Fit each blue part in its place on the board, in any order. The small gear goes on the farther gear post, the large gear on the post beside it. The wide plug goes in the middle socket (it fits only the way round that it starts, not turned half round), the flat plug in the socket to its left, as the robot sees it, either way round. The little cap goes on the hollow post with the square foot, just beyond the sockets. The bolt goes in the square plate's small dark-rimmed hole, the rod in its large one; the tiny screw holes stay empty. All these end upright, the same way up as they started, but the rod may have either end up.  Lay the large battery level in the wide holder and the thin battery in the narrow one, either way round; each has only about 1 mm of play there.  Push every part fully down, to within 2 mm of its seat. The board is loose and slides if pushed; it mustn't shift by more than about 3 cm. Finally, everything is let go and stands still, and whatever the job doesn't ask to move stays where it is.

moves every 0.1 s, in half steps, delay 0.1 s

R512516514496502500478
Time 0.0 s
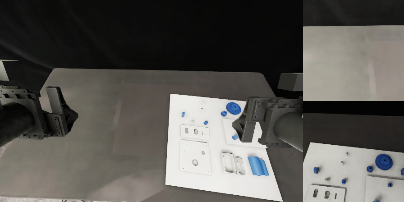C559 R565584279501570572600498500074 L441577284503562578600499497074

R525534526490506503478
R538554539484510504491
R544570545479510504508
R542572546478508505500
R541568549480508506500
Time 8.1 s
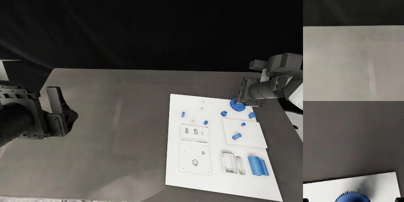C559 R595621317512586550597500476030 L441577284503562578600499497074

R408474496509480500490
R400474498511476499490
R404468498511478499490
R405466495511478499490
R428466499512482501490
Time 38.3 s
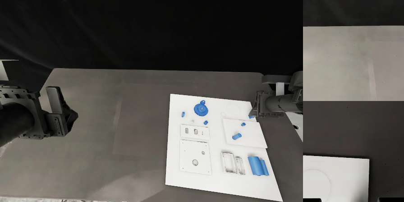C559 R610629307503589546600500494014 L441577284503562578600499497074

R498500501500500500491
R498500501500500500491
R498500501500500500491
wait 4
R502478504504500500491
R503454505510500497491
R501440506512500494491
R500424509516500492491
R472426499513500491491
R444434488510502493491
R439454487506502495491
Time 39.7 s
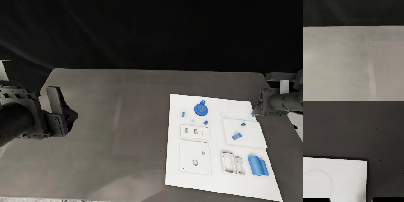C559 R610624307505587549600498494010 L441577284503562578600499497074

R427468486503502496491
R426476480500504496491
R419474474497506495491
R440470484502504495491
R442468483503506496491
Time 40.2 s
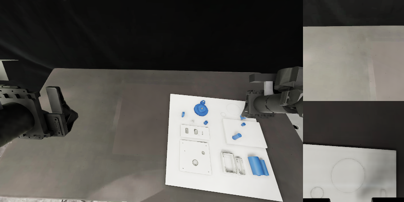C559 R594623304506589546600495495010 L441577284503562578600499497074

R438472476500506496491
R422474471500506496491
R435474480
R437474479501506497491
R435476475500508496491
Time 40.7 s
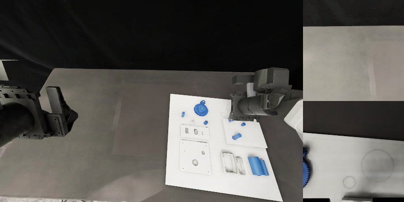C559 R581622300508590544600493495010 L441577284503562578600499497074

R423478468498508496491
R438476476501506497491
R441476477502508499491
R437476474501508497491
R424478470498508496491
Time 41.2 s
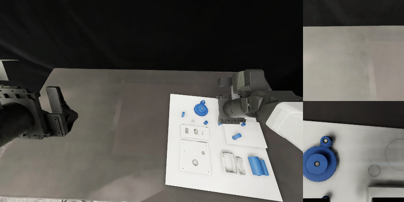C559 R568622296511591539599491493010 L441577284503562578600499497074

R437478479
R443478482504506498491
R449478484504508498491
R445480481504506498491
R446480487504506500491
